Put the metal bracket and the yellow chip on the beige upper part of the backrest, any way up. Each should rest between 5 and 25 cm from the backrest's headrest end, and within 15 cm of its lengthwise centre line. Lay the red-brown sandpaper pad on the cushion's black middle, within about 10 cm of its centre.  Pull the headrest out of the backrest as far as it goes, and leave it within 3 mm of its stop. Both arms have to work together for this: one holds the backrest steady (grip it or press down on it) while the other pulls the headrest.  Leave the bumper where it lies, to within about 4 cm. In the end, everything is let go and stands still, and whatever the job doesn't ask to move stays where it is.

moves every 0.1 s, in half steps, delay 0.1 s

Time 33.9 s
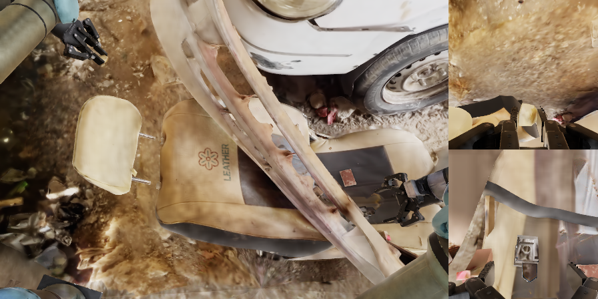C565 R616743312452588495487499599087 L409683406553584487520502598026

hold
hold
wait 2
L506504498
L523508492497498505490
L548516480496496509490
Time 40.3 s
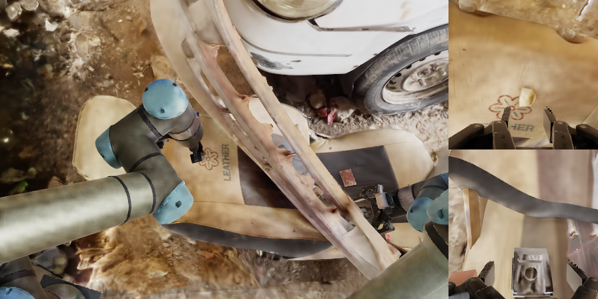C565 R605763310452588499493498600087 L481702343514597518478486596042

L502492499
L502492501
L502492501
L504492501
L502494499
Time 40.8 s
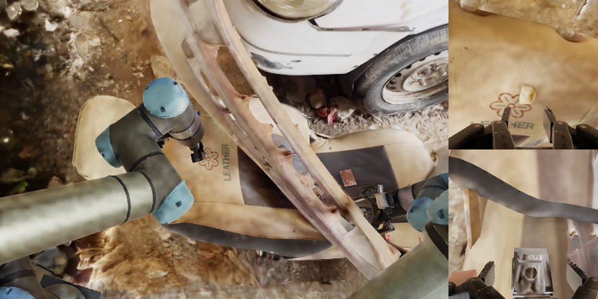C565 R605763310452588499493498600087 L481701343514597518478486596042

L502496501
hold
hold
hold
R500500500500500500460
R500500500500500500460
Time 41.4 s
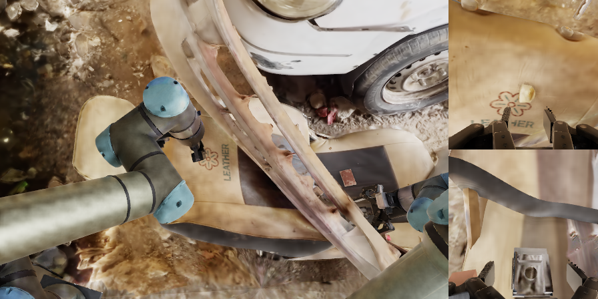C565 R605763310452588499493498600087 L481700343514597518478486596042

R500500500500500500460
R500500500500500500460
R500500500500500500460
R500500500500500500460
R500500500500500500460
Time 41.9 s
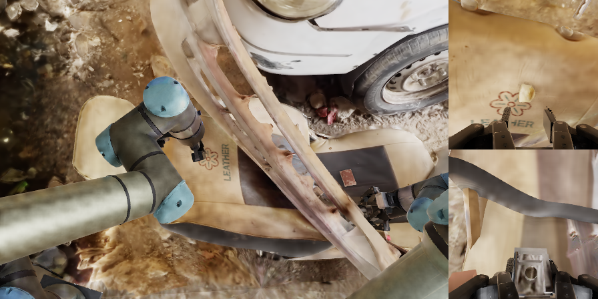C565 R605763310452588499493498600041 L481700343514597518478486596042

R500500500500500500460
R500500500500500500460
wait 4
R500490500
R500480500
R500472500
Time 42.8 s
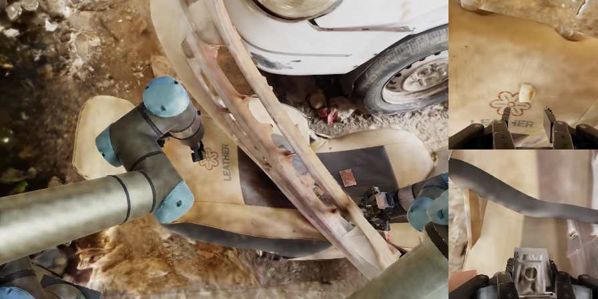C565 R605762310452588499494498600041 L481700343514597518478486596042

R500474500
R500474500
R500474500
R500482500
R500492500
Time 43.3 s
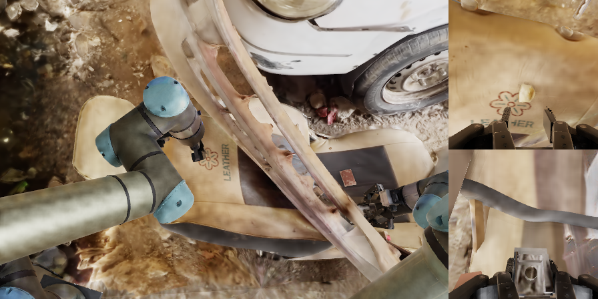C565 R605756310452588499494498600041 L481700343514597518478486596042

hold
hold
L492486508
L470450533
L437400563
L401354584
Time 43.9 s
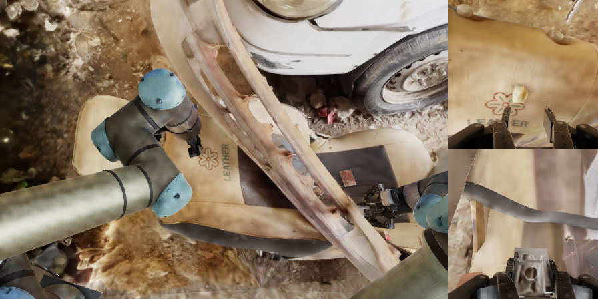C565 R605755310452588499494498600041 L478695347514597518478486596042

L370324584
L349312569
L346320545
L367352521
L412402506
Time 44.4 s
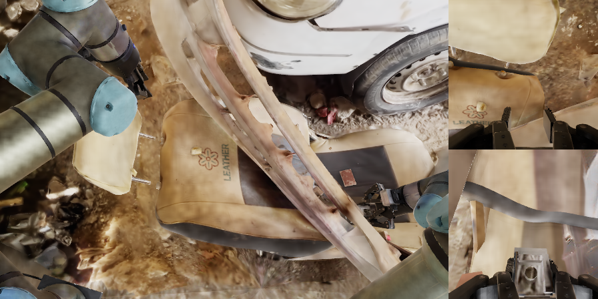C565 R605755310452588499494498600041 L447656363514597518478486596042

L461456501
L492490500
hold
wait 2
R501490504
R504460515499502498490
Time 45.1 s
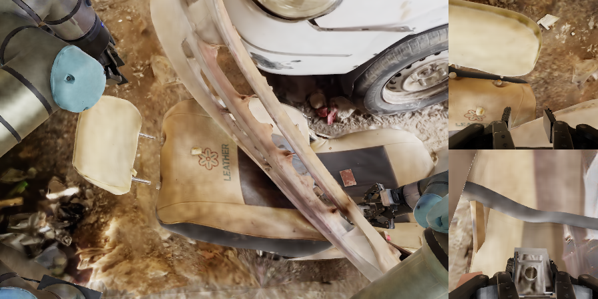C565 R605755310452588499493498600041 L439648363514597518478486596042

R506414529496504495490
R504364543496504493490
R494322545493504490490
R480286541495504489490
R461256530492506488490
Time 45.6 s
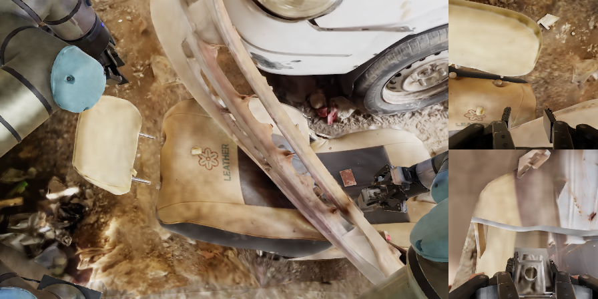C565 R604728317456590497496502600041 L439648363514597518478486596042

R441236512494506487490
R421226491494508485490
R405230466496508485490
R393242443496508487490
R389266423497508488490
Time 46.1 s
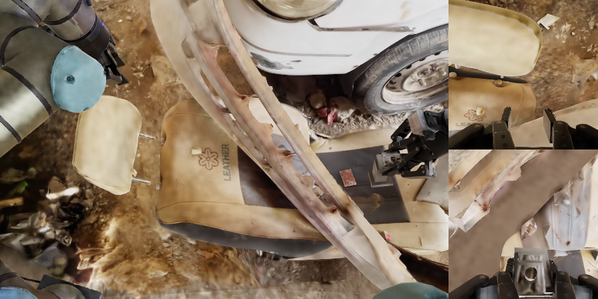C565 R587668316466594494502507600041 L439648363514597518478486596042

R395300413497506490490
R407340414497506490490
R428382427500504492490
R456430452
R482470480
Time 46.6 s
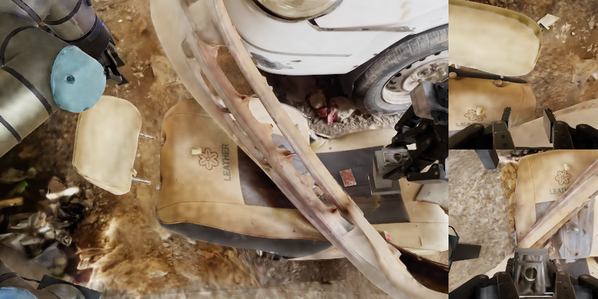C565 R566629298473596494507508599041 L439648363514597518478486596042

R497492497
hold
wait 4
R484506500499498498490
R440518500503490495490
R380536494508480492490
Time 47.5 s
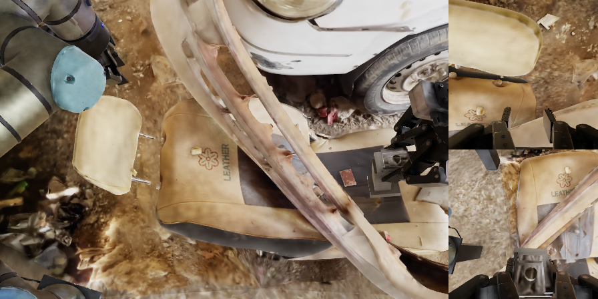C565 R563627296474596494507508599041 L439648363514597518478486596042

R328550479513470488490
R299562458517464487490
R291566434520462488490
R300566415523464492490
R326560405521468494490
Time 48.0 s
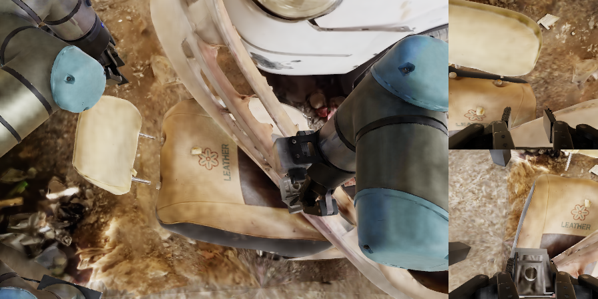C565 R522639288483599501482496598041 L439648363514597518478486596042

R368550414516474498490
R421534439510482499490
R467516472504492501490
R493504491
hold
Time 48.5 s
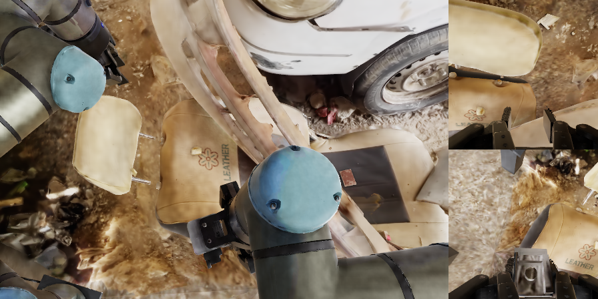C565 R500648274484598508467487593041 L439648363514597518478486596042

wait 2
R501506510501500496490
R503524534501498489490
R507548571504494478490
R506572602505490467490
R499594625509488458490
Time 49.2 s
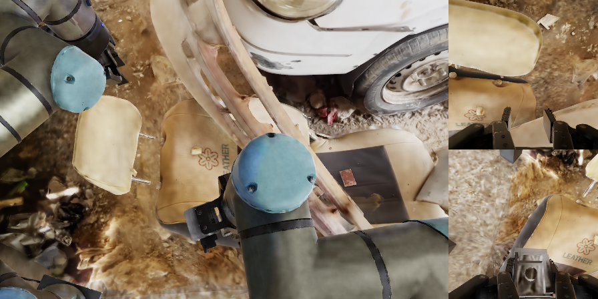C565 R501653282493599509464489592041 L439648363514597518478486596042

R486612637514486453490
R474626638517484450490
R461630629519484449490
R454630610522486452490
R448622587524486458490
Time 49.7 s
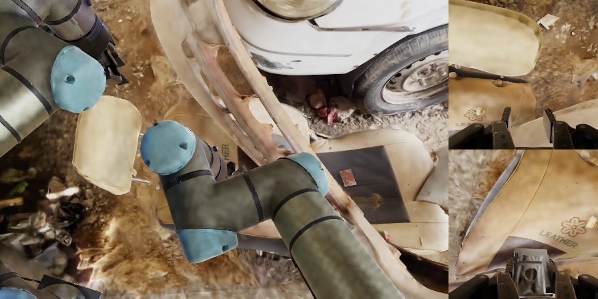C565 R496680312528593523450494586041 L439648363514597518478486596042

R449606564521488465490
R458582543515490473490
R473552524510494483490
R488522510504498493490
R497506503
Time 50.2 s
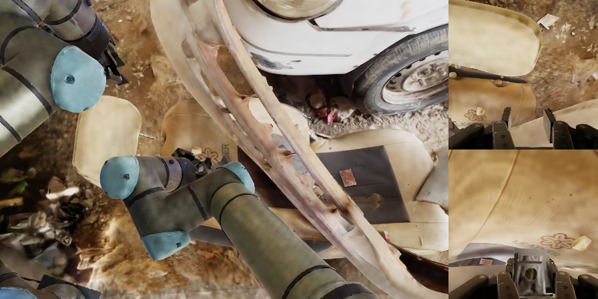C565 R487699324546581537442496581041 L439648363514597518478486596042

hold
hold
hold
R500510500
R500518500
R500524500
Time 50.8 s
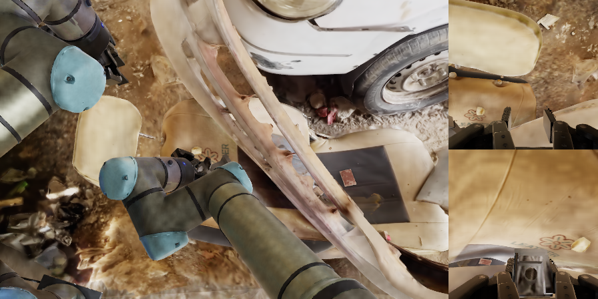C565 R487700324546580537442495582041 L439648363514597518478486596042

R500524500
R501520498
R501518498
R501516498
R500516500
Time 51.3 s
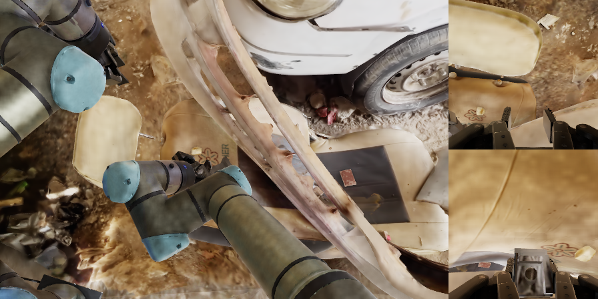C565 R487705324546580537442495582041 L439648363514597518478486596042

R501510498
R501504498
R501502498500500500529
R500500500500500500529
R500500500500500500529
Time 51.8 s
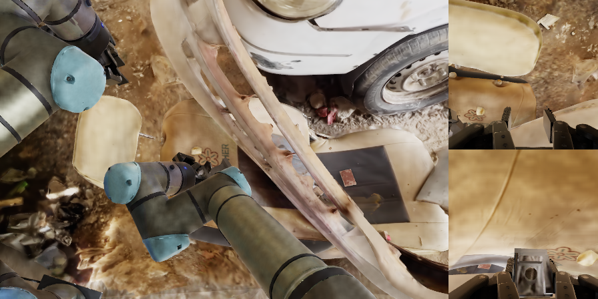C565 R487706324546580537442495582045 L439648363514597518478486596042

R500500500500500500521
R500500500500500500509
hold
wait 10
R495492495
R490484493
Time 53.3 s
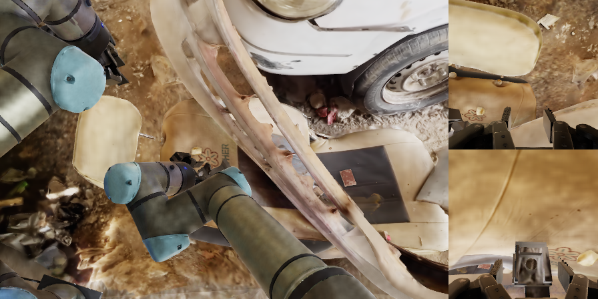C565 R487706324546580537442496582070 L439648363514597518478486596042

R487474489
R487474491
R487474489
R485474492
R485474490
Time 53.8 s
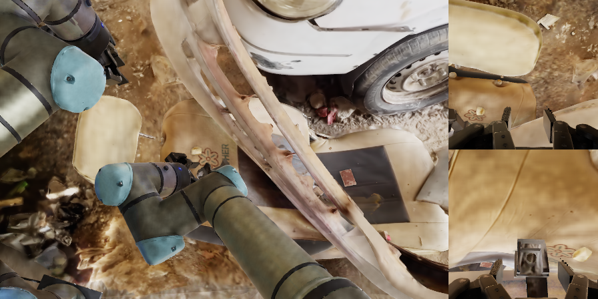C565 R484702321547580537442496582070 L439648363514597518478486596042

R485474492
R490484494
R496492499
hold
hold
